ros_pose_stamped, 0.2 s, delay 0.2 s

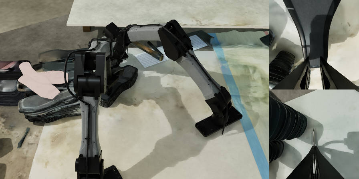R 535 -61 22, 36 20 -91, 13 -98 -16, 4. L 351 56 60, 0 0 -100, -90 -43 0, 29. Camera -493 401 994, 61 -35 -71, -50 -87 0
right_pose: {position: {x: 0.5345, y: -0.0606, z: 0.0217}, orientation: {x: -0.976, y: -0.051, z: -0.190, w: 0.093}}
right_gripper: {position: 0.0040}
left_pose: {position: {x: 0.3509, y: 0.0557, z: 0.0596}, orientation: {x: 0.845, y: -0.534, z: 0.000, w: 0.000}}
left_gripper: {position: 0.0289}

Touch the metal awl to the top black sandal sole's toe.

right_pose: {position: {x: 0.5438, y: -0.0602, z: 0.0136}, orientation: {x: -0.974, y: -0.044, z: -0.197, w: 0.103}}
right_gripper: {position: 0.0000}
left_pose: {position: {x: 0.3465, y: 0.0595, z: 0.0556}, orientation: {x: 0.847, y: -0.531, z: -0.012, w: -0.003}}
left_gripper: {position: 0.0278}
